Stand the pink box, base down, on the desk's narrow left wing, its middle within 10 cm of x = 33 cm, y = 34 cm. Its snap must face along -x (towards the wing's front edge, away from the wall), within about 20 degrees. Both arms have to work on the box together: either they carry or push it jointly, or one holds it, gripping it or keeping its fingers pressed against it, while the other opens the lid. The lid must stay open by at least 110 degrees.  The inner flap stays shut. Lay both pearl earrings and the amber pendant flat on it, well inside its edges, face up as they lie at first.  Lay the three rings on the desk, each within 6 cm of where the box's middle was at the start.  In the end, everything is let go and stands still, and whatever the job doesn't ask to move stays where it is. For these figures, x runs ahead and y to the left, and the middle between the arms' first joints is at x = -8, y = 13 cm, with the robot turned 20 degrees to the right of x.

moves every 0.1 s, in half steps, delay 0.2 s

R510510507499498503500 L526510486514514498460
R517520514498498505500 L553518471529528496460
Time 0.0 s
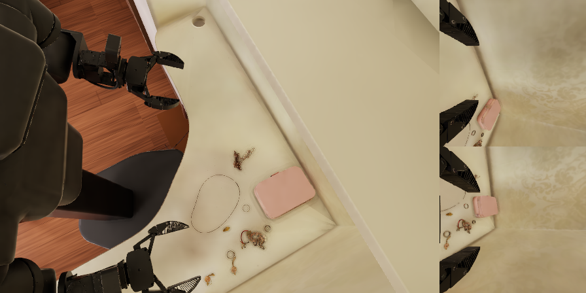C573 R491669239593523527527502404106e354622208 L480671345597524492492500400106e341625355

R528524522497496508500e536536444 L573520462537538494460e568578594
R531528525495494509500e548540427 L578522460541540492460e584576600
R536532536493490510500 L581522456541542490460
R541536536494492511500 L582524458541540492460
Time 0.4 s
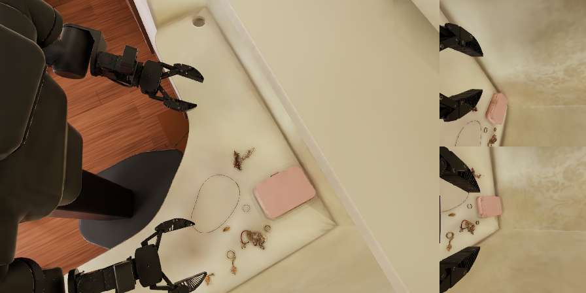C573 R496675242591530528529501404106e359628203 L492676338593526475469524408061e352635367

R547536536496494511500e566570472 L580522459541540492460
R549536535496494511500e573570473 L580520459540540491467
R546542538493490514500 L580524459541540492480
R548540537493492514500 L583524460541540492494
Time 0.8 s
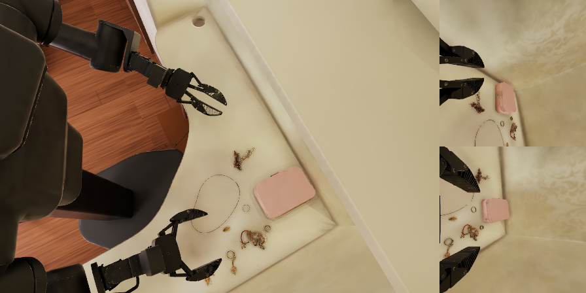C573 R504685249586540531533500406106e371640197 L507681329585531457447550431008e373646382

R550538536494492511500 L583522460541540492500
R550540536494492511500 L583524460541540492500
R550542536494492511500 L582522458541540492500
R550540536494494511500 L583522460541540492500
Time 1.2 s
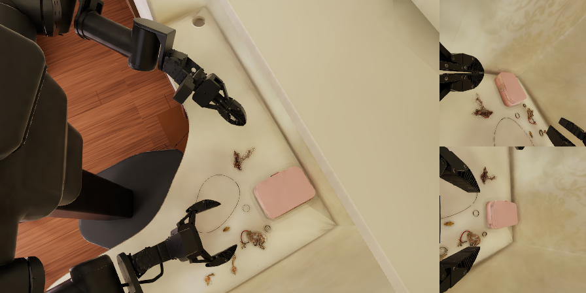C573 R512694256579551533539500408106e386653198 L523687321572543445434567466000e399651389

R545538535494494511500 L583520460541540492500
R541534532496494511500 L583522460541540492500
R536528525497496508500 L582526458538540491500
R530526522498498505500 L582530458536538492500
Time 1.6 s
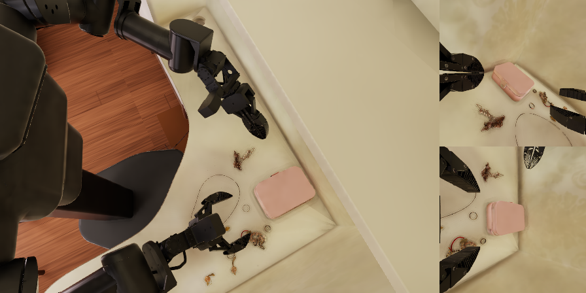C573 R520703262573559534543499410106e400661201 L538693312557557440433574507000e424652387

R524524520e540510501 L570536461529526496500
R523526516499498503500e536506497 L557538465518516496500
R523526511 L537548465508508498500
R522524510 L531552468
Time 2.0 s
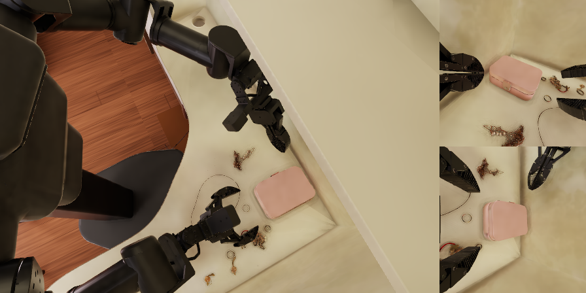C573 R525708266571561535544500410106e409664203 L551700304547566442441573535000e445650379

R512514508 L515532480
R504504505 L505510496
hold
hold
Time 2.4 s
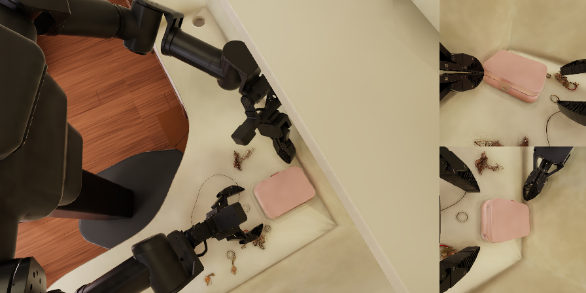C573 R528711267571562535544499410106e412665204 L555707300547567442441572536000e450650373

hold
R511506506
R522514510
R527516512
R527514512500498500500
R525508511e532502498
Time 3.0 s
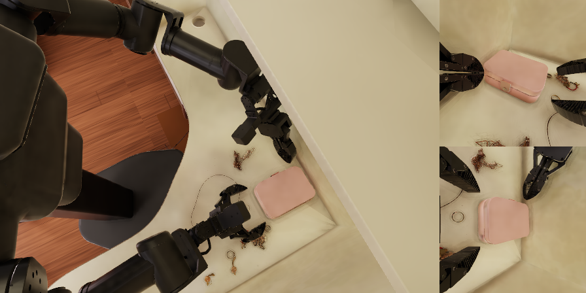C573 R531713268571562535544500410106e415666205 L555707300547567442441572536000e450650373

R522504510e529500496
R520502506
R519500507
R511500504500500500485
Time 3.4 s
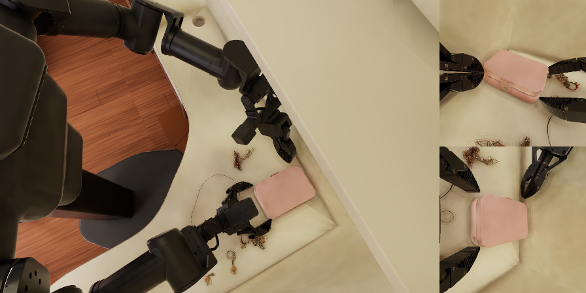C573 R536714271570562535545500411106e420666206 L555707300547567442441572536000e450650373

R503500503500500500485
R500500500500500500487
R498502501501500502488
R495496498498500505488
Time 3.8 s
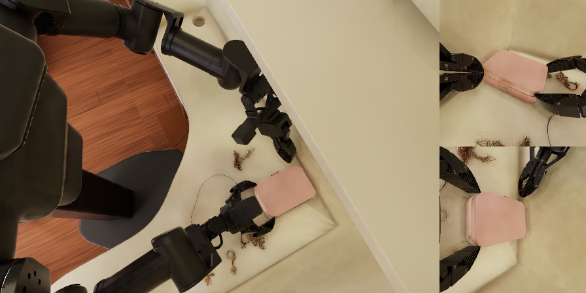C573 R537714271571561535545500411104e422666206 L555707300547567442441572536000e450650373

R490488498496500511490e523498494
R486486493495500509490e517496490
R483484488495498504490
R477488484497500503490
R475492483497500503490
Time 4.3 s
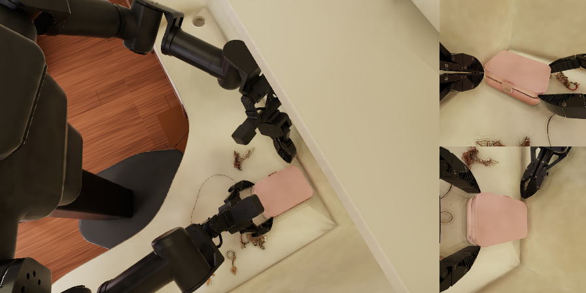C573 R534713270566567534546500411104e424666205 L555707300547567442441572536000e450650373

R485496487
R497496493
R500496496
R501496497
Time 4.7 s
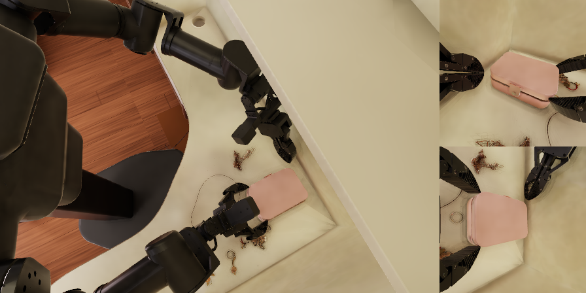C573 R531712269565568534546500411104e422666204 L555707300547567442441572536000e451650373

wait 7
L508514490
L519528480
L522536470
L522534472
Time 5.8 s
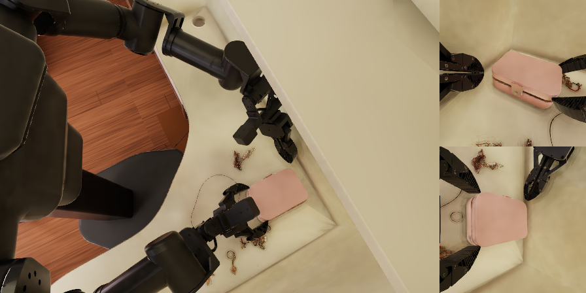C573 R531711268565568533546500411104e422666204 L557709298547567442441572536000e453649371

L521534475
L521534475
L510524478
L501514482
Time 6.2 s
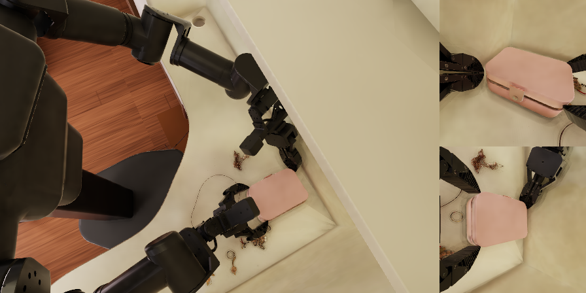C573 R531711268565568533546500411104e422666204 L562716293547567442441573536000e458649364

L493506485
L487504486
L484502483
L484504483
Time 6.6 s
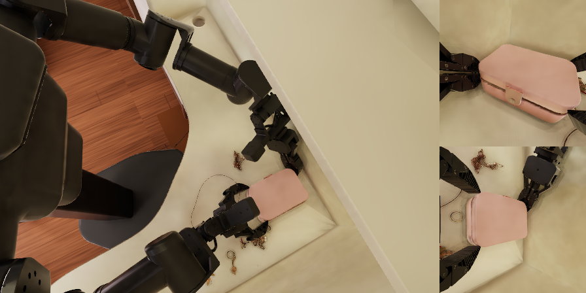C573 R531711268565568533546500411104e422665203 L562717291547567442441572536000e459649361

L483504482
L482504480e497500508
R501496502503500497490 L482496480e500496509
R501492502504500494490 L482490480
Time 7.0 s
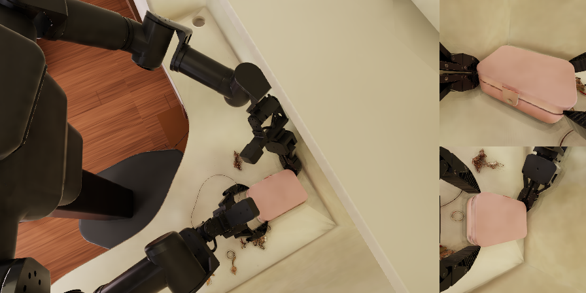C573 R531712268565569533546500411104e422665203 L561717291549567444441573535000e457649362

R500482500503500492490e489492481 L484476479
R500474500505500491490e489492481 L485464478
R502466499505500491490 L487456477
R502462499505502491490 L487454477
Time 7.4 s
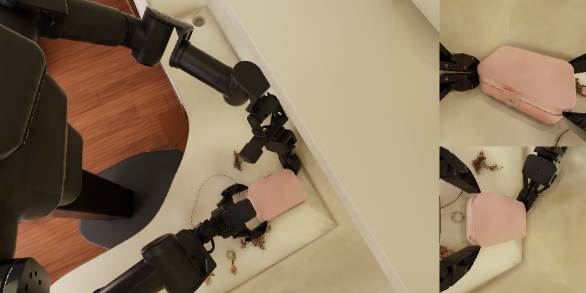C573 R530709268568565535546500411104e420665201 L561713291548568445440572536000e457649364

R502474499502502495490 L487470477
R502490499 L487488477
L485498478
L486498480
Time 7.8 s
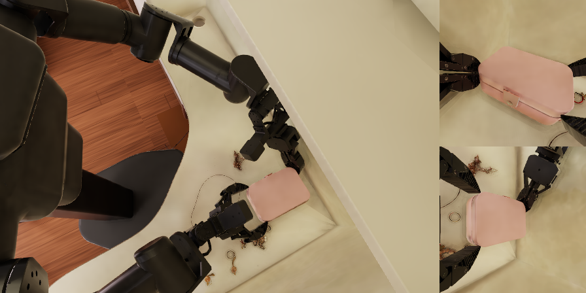C573 R530705268570562535545500411104e418664200 L561708291548568444441572536000e456649367

L486498480
L488498479
L488498479
L486498480
L488498479
L488498479
L488498479
L488498479
L488498479
R494492520500496500490 L475494503496500502500
R483488541500492500490 L462488527496496502500
R478484557501488497490 L455488545498494501500
R476484557501488497490 L453490546498492501500
R474486563502484499490 L447492553498488501500
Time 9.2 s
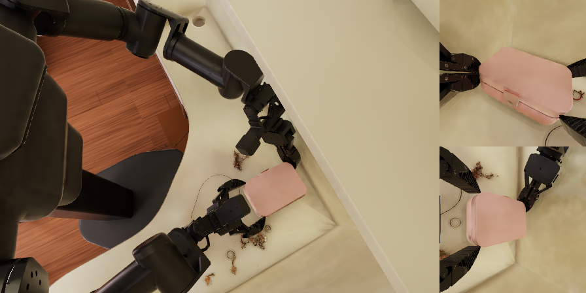C573 R527704273568562538549499413104e419664201 L556706298550567446439572533000e450650373

R471488566502482499490 L443494562498484501500
R467490572502478499490 L437496569498482501500
R464494574502474499490 L432498571496480502500
R464494576502474499490 L430498572496480502500
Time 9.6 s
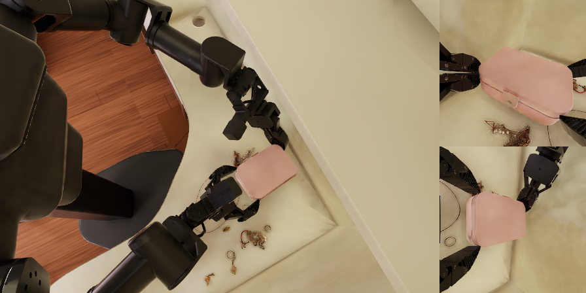C573 R521702286563562546559500419104e422665202 L547705313557568453436572525000e436651384

R464496576500474500490 L430498572498478501500
R465496578500474500490 L432498571498478501500e411486537
R465496578500472500490 L431498569498480501500
R464498578500472500490 L431498569498480501500
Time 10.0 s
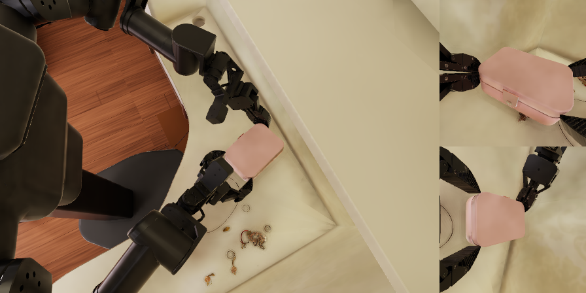C573 R515702300555562556572499431104e428665202 L536704332564567464432572513000e419648394

R464498578500472500490 L431496569498478501500
R463498577501470502490 L427498567498476501500
R463500577503468501490 L426498565498474501500
R466502571503468501490e546494518 L427500558496472502500
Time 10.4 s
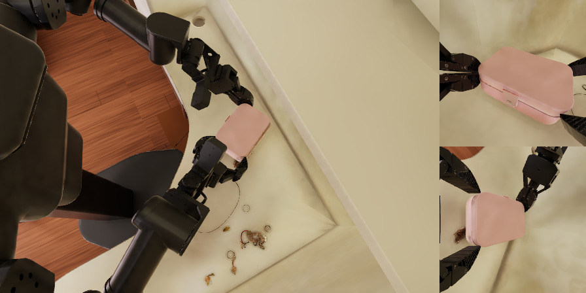C573 R509701314543562565584499446104e437664205 L523704349570567476431572501000e405641400

R468502565501466502490 L430502550496472502500
R472502559500464500490 L432502544497470499500e434490491
R474502558500464500490 L434502539497468499500e436498481
R474506554501462502490 L435504532497468499500
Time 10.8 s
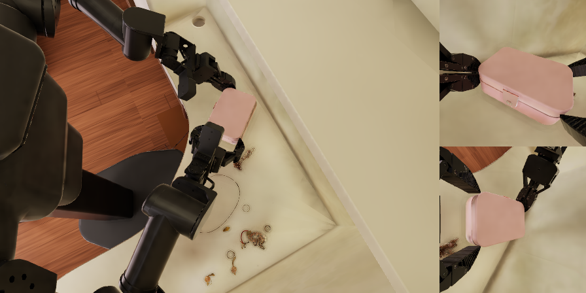C573 R504702325527562574594499466104e447662208 L510705363574567493432572485000e392636402

R477506550501462502490 L440502528497468499500
R480508547500462500490 L444502521497468499500
R479508545500464500490 L447502518497468499500
R480510542501464502490 L449502513497468499500
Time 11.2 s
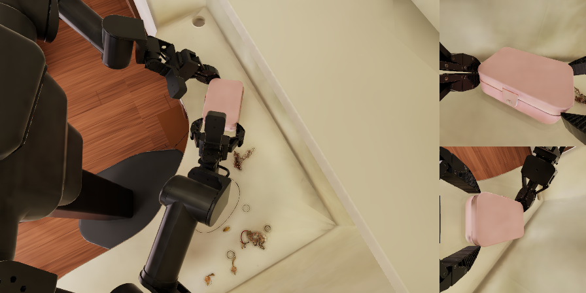C573 R501703334508562578600499490104e458658211 L498707372573567511438572469000e381638397

R480510542501462502490 L450502510497468499500
R481510544500462500490 L451504509497468499500
R479510545500464500490 L454504510497468497500
R478518543501466502490 L459510508497470497500
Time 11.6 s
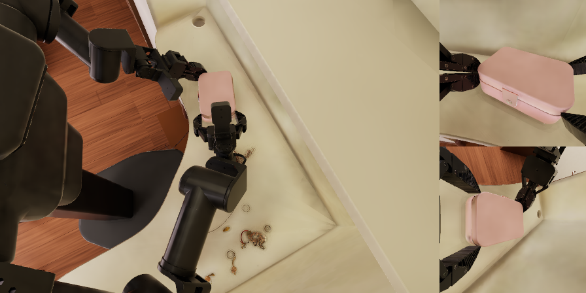C573 R499705342488562578599499515104e467653218 L486709378568568529448572455000e375643388

R479524541499468503490 L463516506499472498500
R484534527499480503490 L481526498499484498500
R487538515498490501490 L498530492e482516456
R487536506 L507528490e484510465
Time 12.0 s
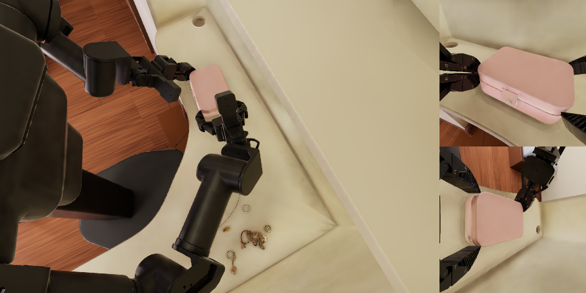C573 R498709348473562574594499534103e473650227 L478713381561567542458573446000e371648378

R484528509 L505522491
R482514508 L497512499
R481504507 L487506506
R482500499502498504514 L484504509
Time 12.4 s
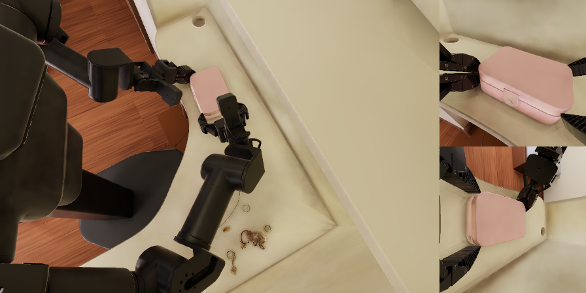C573 R499714348473563573594499535104e473650230 L478717381562566542459573446000e368649373

R491502489e509492485 L486500513
R501504478e511490477 L489498514
R512506468 L489498514
R508504479 L493498510
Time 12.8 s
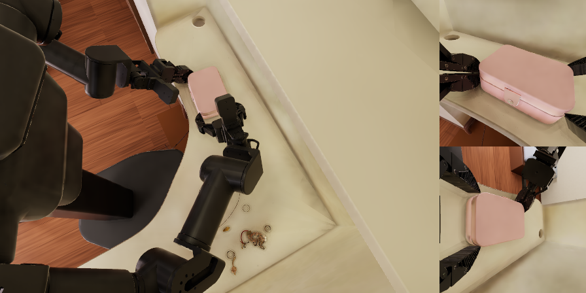C573 R497714347471561574593500536104e473649229 L476718382562567540458572445000e365647374

R500504491 L498498505
R498502496 L500498504
R498504496 L500498504
R498504496 L500498504
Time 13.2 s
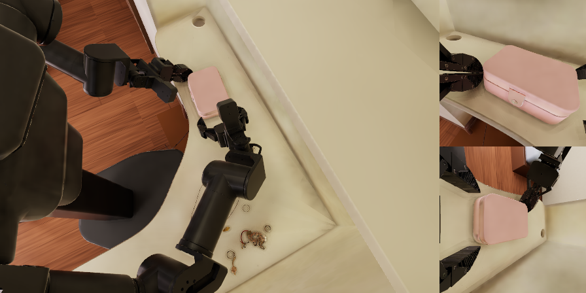C573 R498714344472561574593500536104e474649227 L475718383562567540458572445000e364646374

R498504496 L500498504
R499504498
R499504498
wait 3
R511486477500520500500 L473484488
R521470455500540500500 L447468476
R526468446501550497500 L444472460482488489538
